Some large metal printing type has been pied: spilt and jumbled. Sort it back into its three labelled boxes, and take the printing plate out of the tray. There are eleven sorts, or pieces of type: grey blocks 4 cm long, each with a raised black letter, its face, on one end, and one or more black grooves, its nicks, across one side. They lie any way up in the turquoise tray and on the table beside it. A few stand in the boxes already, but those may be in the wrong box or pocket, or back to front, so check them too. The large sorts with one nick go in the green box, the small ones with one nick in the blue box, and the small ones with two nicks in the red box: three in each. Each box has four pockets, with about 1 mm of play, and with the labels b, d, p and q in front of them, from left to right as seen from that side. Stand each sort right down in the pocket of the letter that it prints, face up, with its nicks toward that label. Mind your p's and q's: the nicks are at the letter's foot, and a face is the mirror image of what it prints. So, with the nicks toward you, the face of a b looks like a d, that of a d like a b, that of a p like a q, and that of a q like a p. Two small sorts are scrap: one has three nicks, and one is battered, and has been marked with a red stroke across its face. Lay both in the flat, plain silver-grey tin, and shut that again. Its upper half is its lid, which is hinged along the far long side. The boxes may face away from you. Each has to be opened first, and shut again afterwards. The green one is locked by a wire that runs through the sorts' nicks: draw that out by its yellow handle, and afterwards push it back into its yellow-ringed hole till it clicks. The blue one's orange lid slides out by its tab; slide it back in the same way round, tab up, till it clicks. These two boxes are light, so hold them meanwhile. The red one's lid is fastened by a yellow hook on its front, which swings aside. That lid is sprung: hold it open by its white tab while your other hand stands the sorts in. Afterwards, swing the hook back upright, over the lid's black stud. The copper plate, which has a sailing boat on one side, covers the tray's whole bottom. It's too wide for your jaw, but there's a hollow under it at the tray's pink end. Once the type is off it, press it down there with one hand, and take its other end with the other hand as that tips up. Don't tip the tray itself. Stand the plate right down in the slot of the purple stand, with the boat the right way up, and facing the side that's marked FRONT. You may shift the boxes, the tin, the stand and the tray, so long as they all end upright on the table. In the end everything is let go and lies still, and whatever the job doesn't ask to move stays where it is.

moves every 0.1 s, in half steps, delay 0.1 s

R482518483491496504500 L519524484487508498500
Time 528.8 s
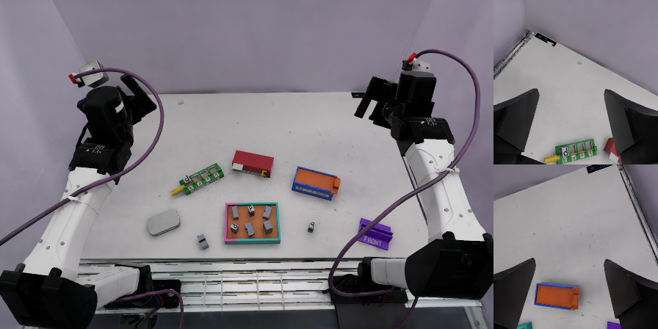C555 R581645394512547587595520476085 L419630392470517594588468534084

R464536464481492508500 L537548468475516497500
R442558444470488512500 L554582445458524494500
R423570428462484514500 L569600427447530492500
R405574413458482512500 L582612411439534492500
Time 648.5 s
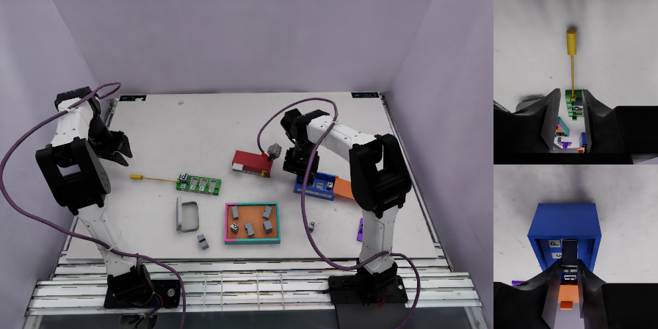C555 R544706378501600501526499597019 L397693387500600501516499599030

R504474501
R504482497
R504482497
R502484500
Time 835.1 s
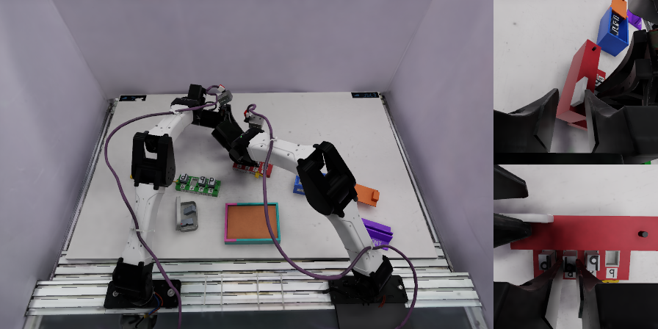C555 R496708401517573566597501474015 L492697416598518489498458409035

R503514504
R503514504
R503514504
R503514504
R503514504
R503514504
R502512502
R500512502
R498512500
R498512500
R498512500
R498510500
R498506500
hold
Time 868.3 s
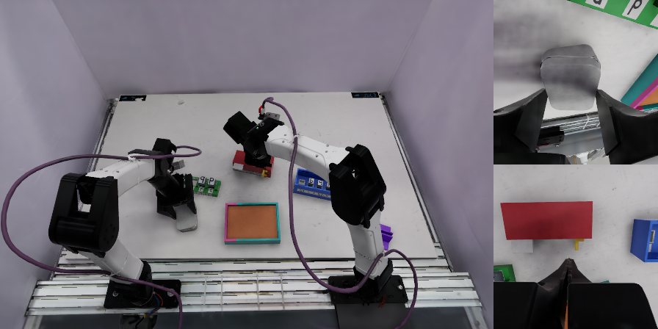C555 R505693386515582556596500473000 L446713351523597503596477517063

L500500502500500500494
L500500502500500500494
L500500502500500500504
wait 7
R491484496498496500500 L502486502503502485500
R482470491498490500500 L505474503508504470500
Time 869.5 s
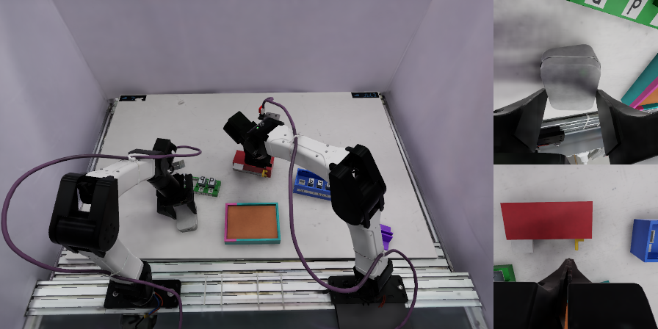C555 R505693386515582556596500473000 L446713351523597503596477516063

R459474479498476500500 L506470501510506457500
R436478474499464504500 L504468497511506453500
R394498447499444504500 L504472491511506451500
R358510428497428507500 L504474489511506451500
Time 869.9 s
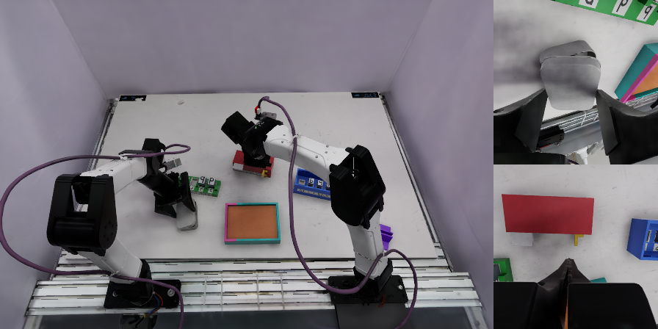C555 R503692384513582555598497481000 L446711352539592504591461515063

R337516416500418510500 L502472491513506451500
R333522408500412510500 L502472491517504450500
R338530411502416508500 L502474489514504448500
R341534415503420507500 L503480485512504449500
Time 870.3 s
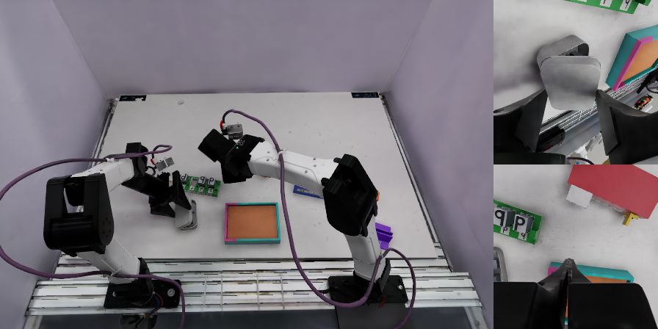C555 R483693371491582556598498519000 L444709352557582509581442513063

R359550428501434506500 L502480489512506449500
R374558439499448504500 L502480491512506449500
R399546465500468508500 L503480485510504447500
R415528484500482512500 L504478481510504445500
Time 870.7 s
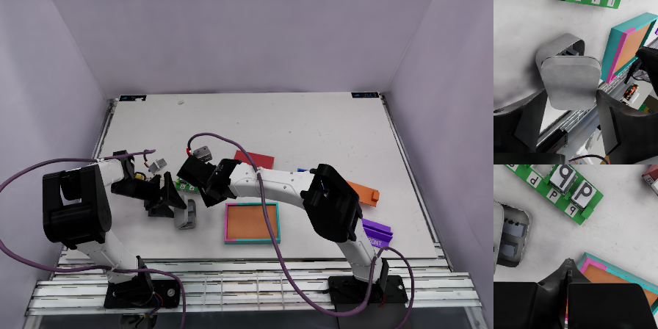C555 R468703359478584550588495547000 L442709352573568512567426509063

R436504496501490516500 L503478483510502445500
R447488500501492516500 L500480488510500449500
R453482499501494516500 L495486497510500457500
R456482496501494514500 L492492500508498466500
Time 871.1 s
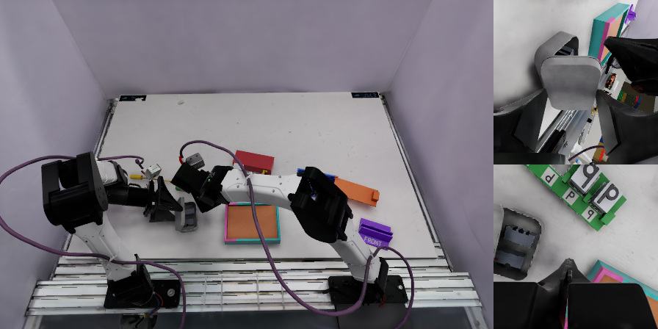C555 R464707358476584549586495550000 L442709350587547513546412508063

R458484496501494514500 L494492499506500478500
R460486496501494514500 L495492497504500489500
R465488497500494512500 L495494495
R475494495500496508500 L497494496
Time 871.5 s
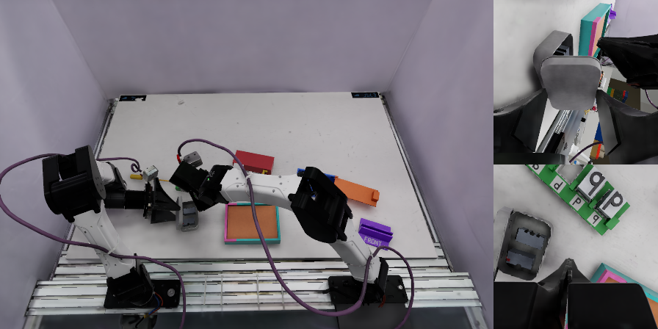C555 R461705358473582550586497551000 L441709351592536515535407507063

R487498496 L497494496
R496502499 L495494497
L495494497
R504502501 L496494499
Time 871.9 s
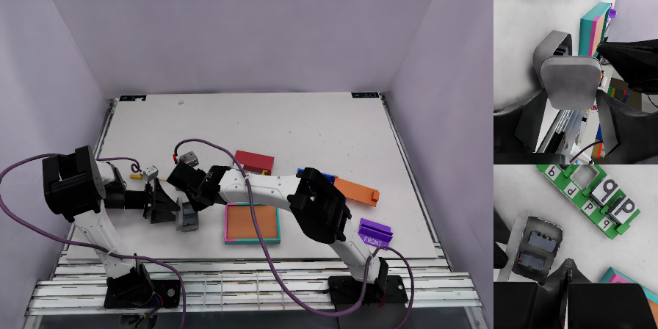C555 R458705357469582549585500553000 L441709350592535514535406506063

R504502501 L498496498
L500496498
L500496498
L500496498
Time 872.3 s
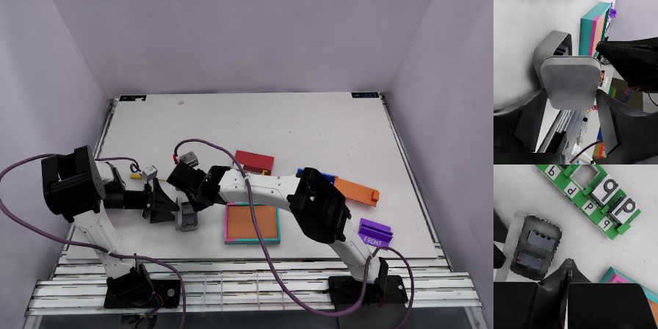C555 R458705357469582549585500553000 L441709350592535515535406505063

L500496500
L502496500
L502496500
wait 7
R522490506500500498514 L498502502496498503500
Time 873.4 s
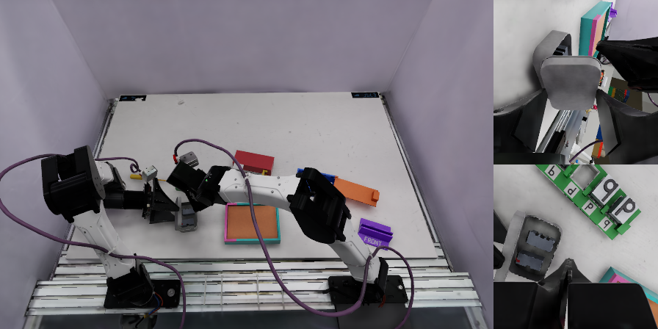C555 R458705357469582549585500553000 L441708350592536514535407506063

R539478511497498496506 L497508505495498505500
R569456519497498494533 L502512500491500518500
R589424525497498496525 L507516497491502528500
R614392541498500500540 L506516499492500542500
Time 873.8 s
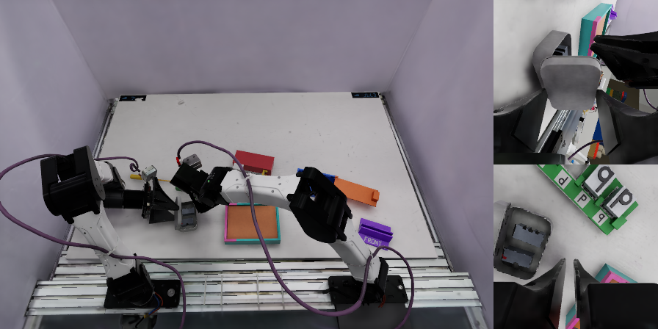C555 R463707358473584547585498553022 L440708350591539514538408510063

R628378550501502504540 L505518503491498549500
R625390547501502504536 L499522506490496553500
R616410540498502500518 L498528509488494555500
R586440524498500498500 L499530506488494555500
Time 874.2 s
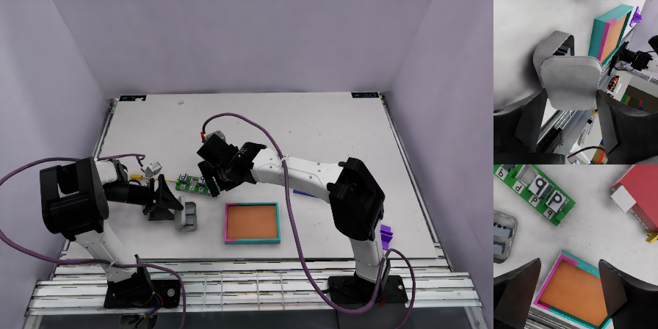C555 R480690367472582550587499549073 L442707350581557512556418510063

R561462510 L499532506489494557500
R538480497495496497500 L496528511491492557500
R525486491496496499500 L495526515493492558500
R516486489 L492530512491492559500
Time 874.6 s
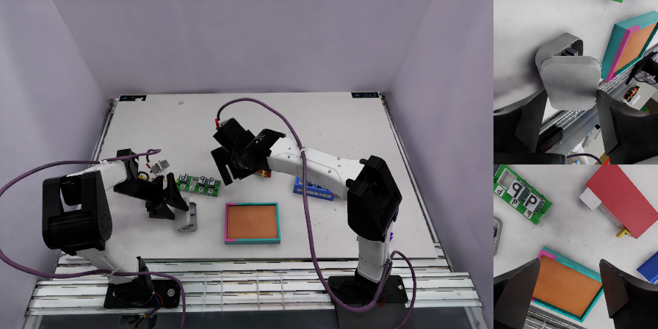C555 R488685371474582550588499548074 L444708350564576509575435513063

R515484491 L492530510491492559500
R515482493 L491530514493492558500
R513480493 L488526521495492560500
R511482494 L487518527499492559500
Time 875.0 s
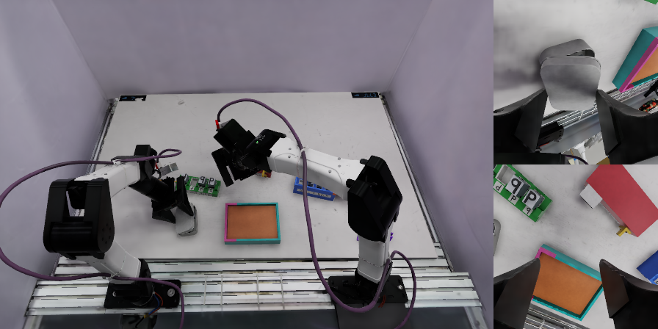C555 R488686370474583549587499549074 L446711348544590502589457516063

R507488497 L487516527501492559500
R504498497 L489516525501494557500
R502506500 L489520525499494555500
R502508500 L490524522498494551500
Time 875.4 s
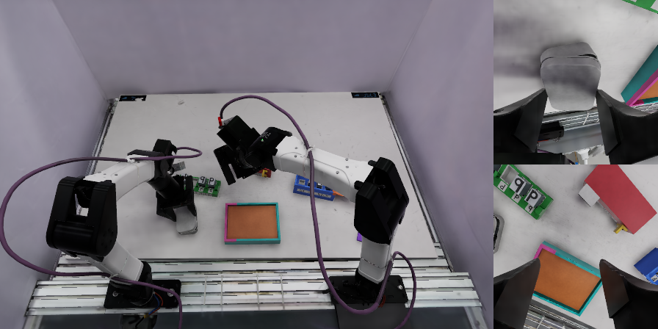C555 R490683370472582549587500549074 L447712349521598502597479515063

R500506500 L490526520495494548500
R498506500 L491524518498496541500
R498504500 L496522519499498535500
R498504502 L493518518501498524500
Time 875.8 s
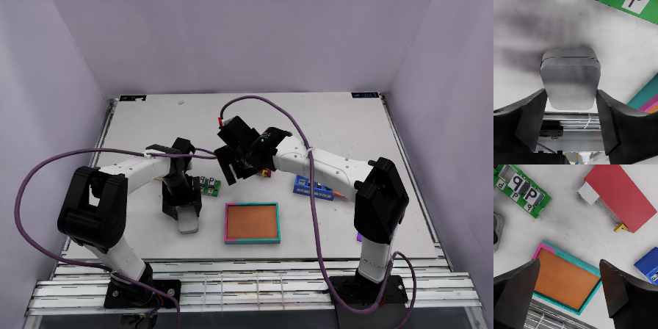C555 R490683370472583549587500549074 L448713349503600498599497516063

R498504502 L491516518501498518500
R498504502 L489514516503498514500
R498504500 L491514518502498512500
R498504500 L491514518504500509500
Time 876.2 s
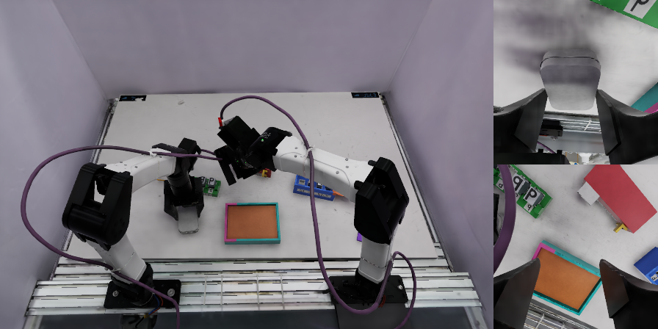C555 R490683370472583549587500549074 L448714349498600498599503516063

R498504502 L493514518504500509500
R498504502 L495512515503500507500
R498504500 L499508515505500505500
R498504500 L498508513
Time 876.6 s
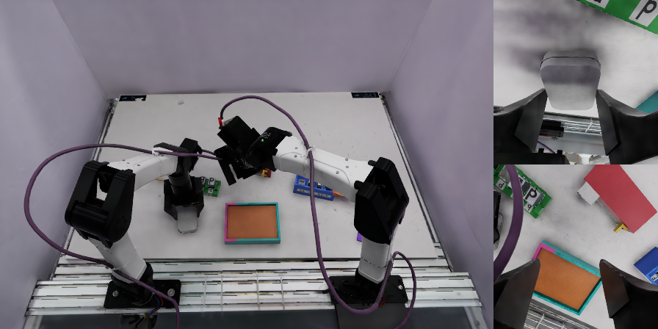C555 R490683370472583549587500549074 L447714350494600497598506516063

R498504502 L497506507
R498504500 L497506507
L497506505
L499506506
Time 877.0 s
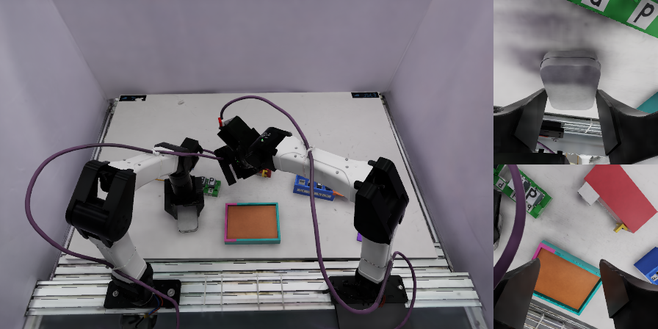C555 R490683370472583549587500549074 L447714350494600497598507516063

L499506504
L499506504
L499506504
L497506505
L497506505502500502514
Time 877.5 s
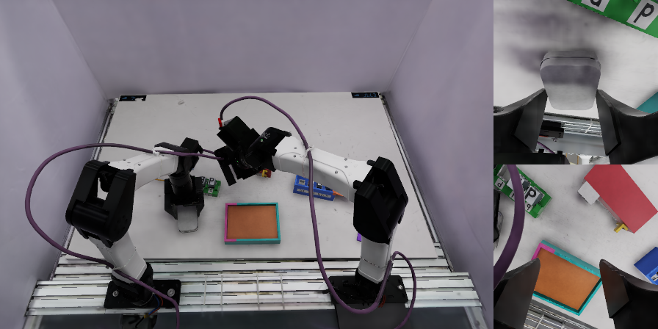C555 R490684370473583549587500549074 L447714350494600498598507516063

L499506504502500500513
L499506504500500500511
L501500494
L500496490
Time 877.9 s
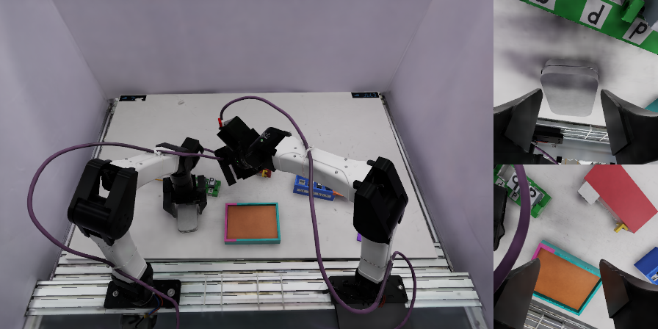C555 R490684370473583549587500549074 L447716353492600501598507516076

L502496487
L502496487
L502496487
R504502499500500498500 L499496484494500499500
R507504497497500496500 L498494480492502500500
R498490498498494498500 L498476480492500500500
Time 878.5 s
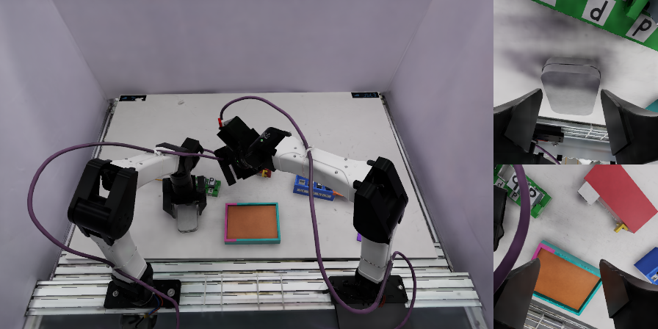C555 R490684370473583549587500549074 L446716352492600499598508516076

R487476498500488500500 L496456480494500499500
R465482501498466500500 L489432504499488496500
R445488503498446500500 L482410534509478492500
R420522508498420500500 L451424565511452492500
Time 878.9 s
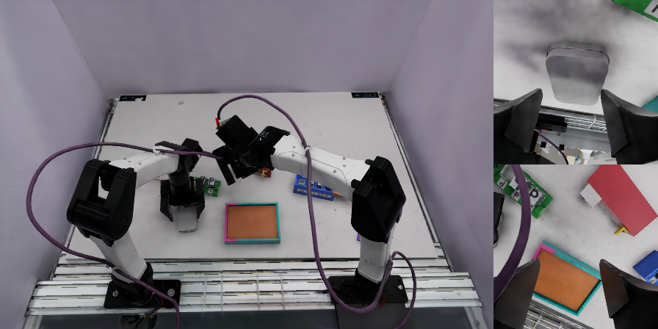C555 R488683370470583547584499554074 L445712349492599493598509517076

R404556511498402498500 L421452575507432493500
R392580519501394504500 L391478578500412492500
R385586527504392509500 L379494581498404490500
R392572529507406517500 L378502587496400489480
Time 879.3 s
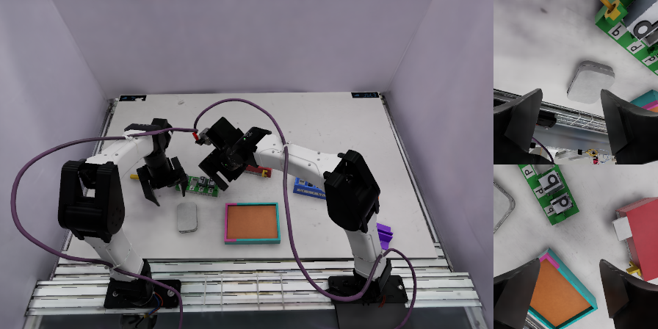C555 R477696372459586529556499583074 L432704361497600496586505550076

R400554532510420520500 L380504593498398488480
R425528521508444521500 L380502597500402490465
R447510512505464517500 L379504599502402489479
R467490507503478516500 L391506591504418491479
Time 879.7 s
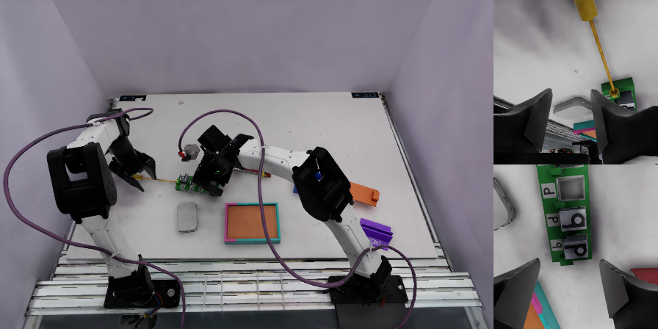C555 R466711375450586514526500597074 L410706375503600495551503586044

R473476505503486514500 L404508582507430493493
R477474507502490512500 L446518549503454493495
R481476506502492510500 L478524525499472494500
R483476505500494510500 L500520508499486496500
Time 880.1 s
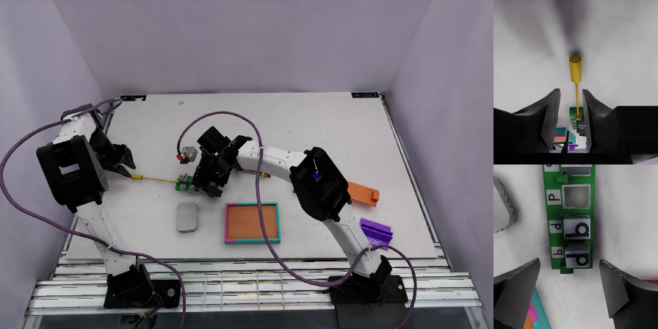C555 R465711375448584512521499598074 L395709386506600499519500598030

R482476503500494510500 L503510507499494496500
R484478503500496508500 L503506507
R490486502499496506500 L503506507
R496494501 L503506507
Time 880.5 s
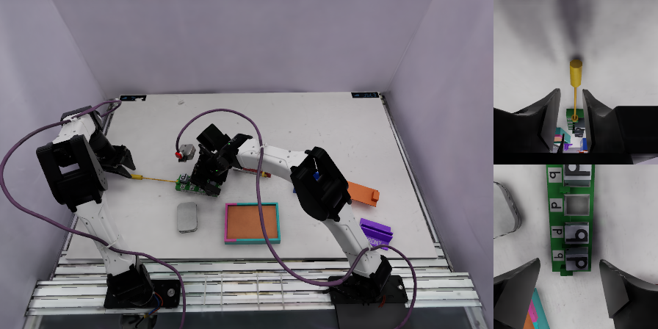C555 R462709375444582511519499598074 L395710386507600498516501599030

L502506508
R502504500 L502504508
R502504500 L502500508
R502504500 L500496508
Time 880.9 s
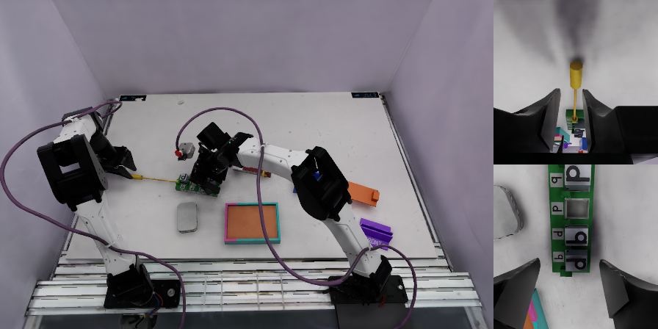C555 R462708376443582510518500598074 L395711386508600497515502599030

R502504500 L497494507
L499496504
hold
hold
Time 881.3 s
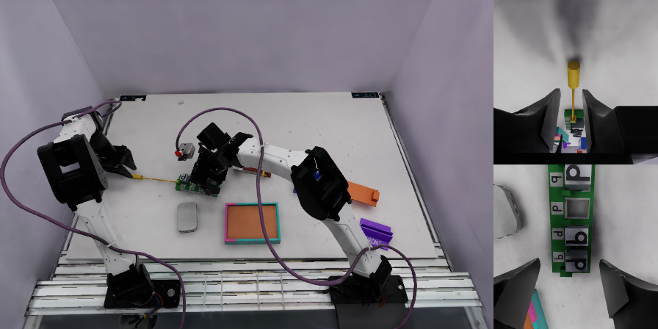C555 R462708376443582510518500598074 L395711387508600498515501599030

hold
R498508502 L501508506504504501500
R495516505502502500500 L502518510505508503500
R493526503 L503530507504508501500
R491532504 L506542501500510500500
R492530502 L508548490496508499500
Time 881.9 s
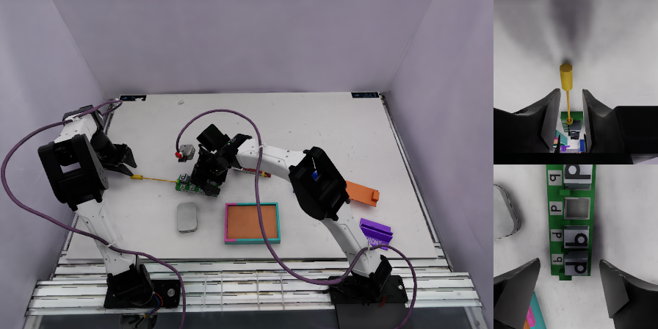C555 R462711376444582510518500598074 L395711389507600502516497599030

R493532497500502500500 L509550482493508497500
R499530494 L509538482493506497500
R503526493 L505526485494506499500
R506522491 L504518487496506499500
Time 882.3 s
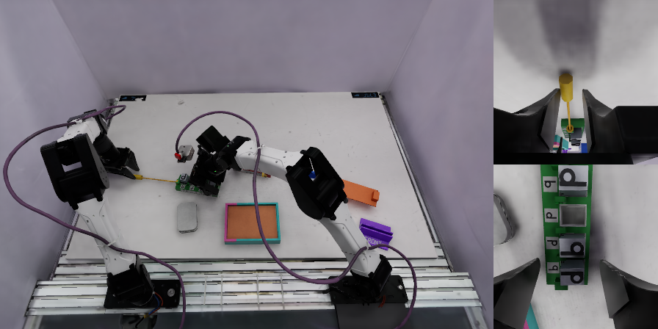C555 R460713377442581511518500598074 L396716389507600500517498599030

R506518491 L504516487496506499500
R504516489 L504516487496506499500
R506516489 L505516485496506499500
R506514491 L505514485496506499500
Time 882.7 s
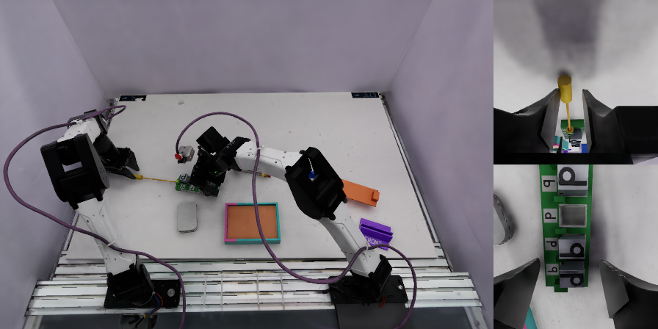C555 R460714377442581511518500598074 L395716389507600501517498598030

R505508495 L504512487496504499500
R502500500502502498460 L501506496498502500480
R498496502502502500460 L500500500500500500480
R498496502502500500460 L500500500500500500485
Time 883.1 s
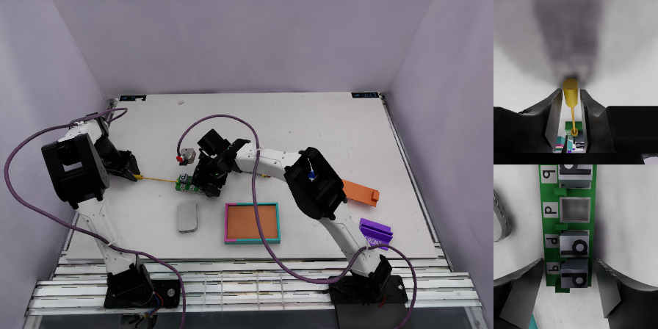C555 R461716376444582510519501598059 L396718387508600499519500598020

R498496500502500500460 L500498500500500500494
R498496500502500500460 L500498500500500500495
R498496500502500500460 L500498500500500500495
R498496500 L498498500498498502504
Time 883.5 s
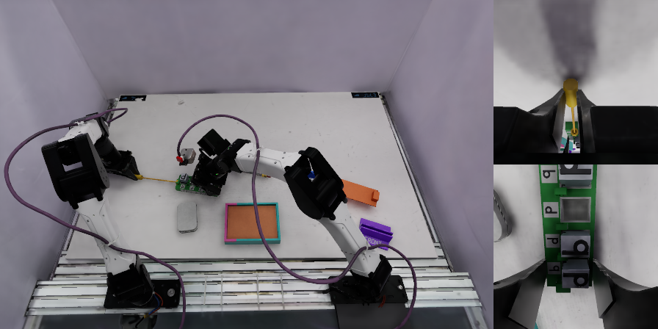C555 R461716376444582510519501598054 L396718387508600499519500598015

R498496500 L496500501
R498496500 L496492501501498504500
R498496500 L496484501501496506500
R498496500 L496482501502496508500
R498496500 L498478498502496510500
R498496500 L499474496503496514500
R498496500 L501470494503496514500
R498496500 L499464494503496516500
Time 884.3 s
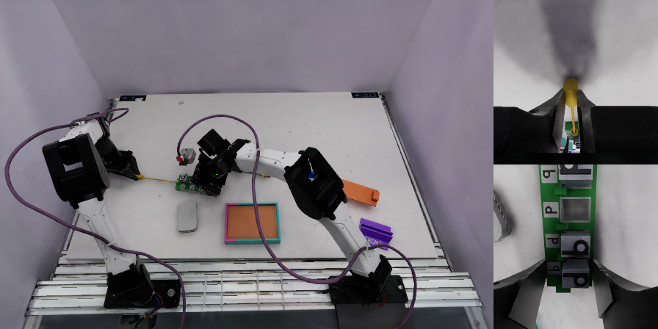C555 R461716376444582510519501598054 L397718387507600499519500598015

R498496500 L493464497505496513500
R498496500 L489466498505496513500
R498496502 L487468498504496511500
R498496500 L487470498504496509500
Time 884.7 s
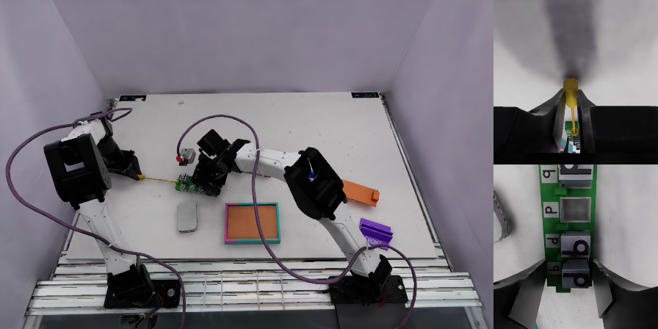C555 R461716376444582510519500598054 L398717387505600498519501598015

R498496502 L487470498504496509500
L487470498504496509500
L490472500503496507500
L496478499
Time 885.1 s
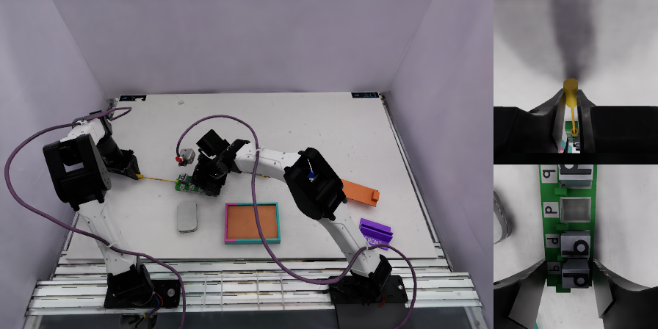C555 R461716376444582511519499598054 L397716387501600499519501598015

L502488498
L506496499
L508500498
L508500498
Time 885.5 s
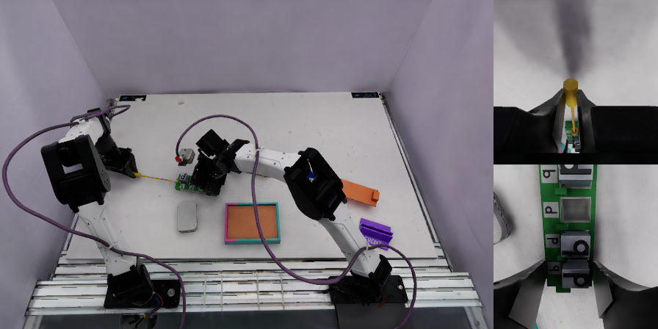C555 R461716376445582512519499598054 L396714387499600500518500598016

L506500499
L506500499
L504500499
L504500499
R497500496 L504500499
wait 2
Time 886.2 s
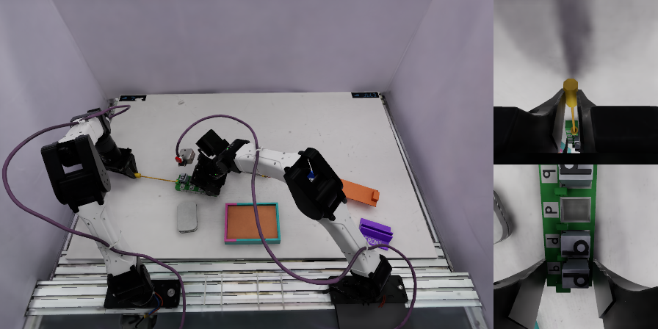C555 R461716376445583511519499598054 L396714386499600499517501598016

hold
hold
hold
hold
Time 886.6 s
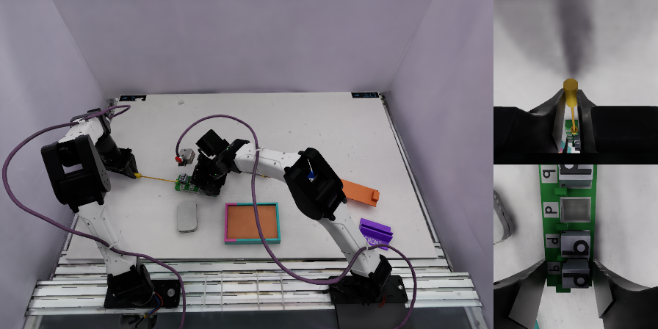C555 R461715376444582511519500598054 L396714386500600499517501598016

hold
hold
L506502501
L512502500
L512502498
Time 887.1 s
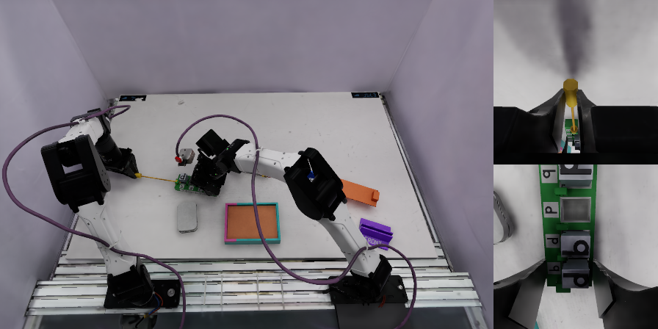C555 R461715376444582511519499598054 L397714386501600499517500598016

L514500499
L513498502503500506500
L513496502503500507500
L513498502503500507500
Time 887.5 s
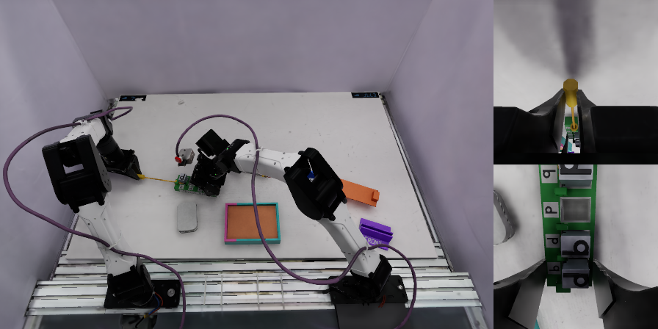C555 R461715376444582510518500598054 L400714385503600499518500598016

L511498502502500508500
L511500502502498508500
L511500502502498508500
R501498504 L511498502502498508500
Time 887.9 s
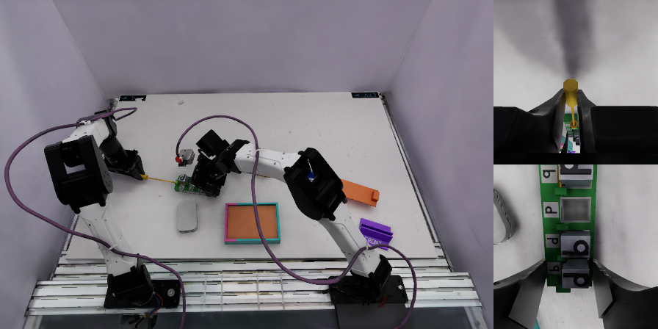C555 R461716375444582510518500598054 L403714385503600499519500598016

R501498504 L509498502502498508500
R501498504 L509498502502498508500
L509498502502498508500
L509498502502498508500
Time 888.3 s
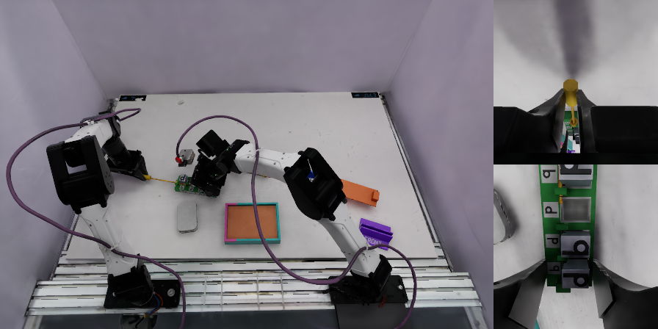C555 R461716375444582510518500598054 L405714384504600499519501598016

L509500502504498509500
L511500502504498509500
L508500500504498509500
L509502502502498508500
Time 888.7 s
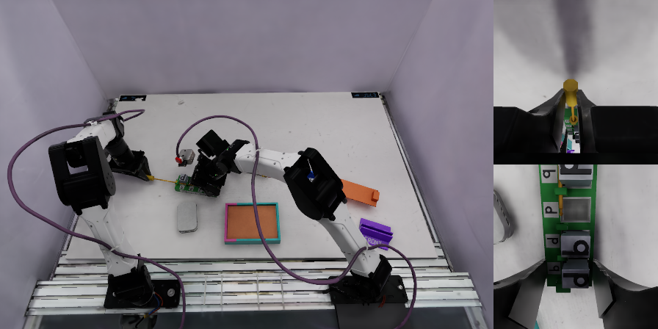C555 R461716376444582510518500598054 L408714384504600499518500598016

L510502500502498508500
L508502500502498508500
L510502500502498508500
L510502500500498508500
